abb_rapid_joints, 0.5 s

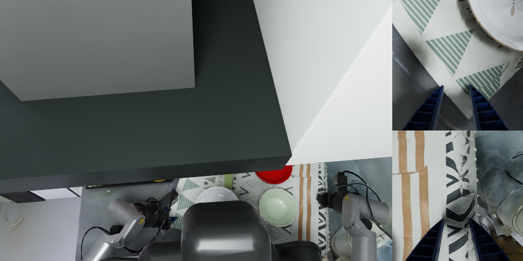R joints 12 -42 -24 -95 125 -72 86, 272 -508 14, 36 2 -93, -26 -96 -12, 39. L joints 0 41 -22 -123 -132 -72 -72, 258 121 16, 16 -46 -87, -80 -58 16, 39. Camera -3 13 1244, 46 -1 -89, -7 -100 -2
T_ROB_R: MoveAbsJ [12.1,-42.2,-24.0,-94.8,124.8,-71.9,85.6], vmax, fine, tool0;
T_ROB_R: g_MoveTo 38.8;
T_ROB_L: MoveAbsJ [0.5,40.6,-22.4,-122.7,-132.1,-71.6,-71.7], vmax, fine, tool0;
T_ROB_L: g_MoveTo 38.9;

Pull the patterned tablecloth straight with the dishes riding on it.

T_ROB_R: MoveAbsJ [12.1,-42.1,-23.9,-94.7,124.6,-71.8,85.4], vmax, fine, tool0;
T_ROB_R: g_MoveTo 0.0;
T_ROB_L: MoveAbsJ [0.4,40.7,-22.5,-122.6,-132.1,-71.4,-71.7], vmax, fine, tool0;
T_ROB_L: g_MoveTo 0.0;
